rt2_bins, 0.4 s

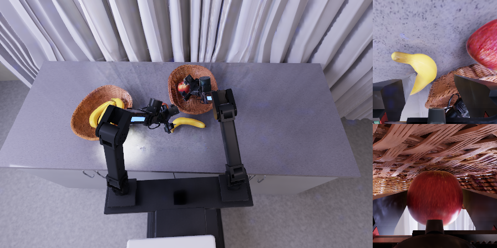R 593 -49 38, 58 69 -44, -76 65 1, 74. L 368 26 59, 35 -50 -79, 92 32 21, 65. Camera -199 -49 1052, 47 0 -88, -5 -100 -2

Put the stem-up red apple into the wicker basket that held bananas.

0 122 123 129 126 133 126 0 130 98 107 130 125 101 55
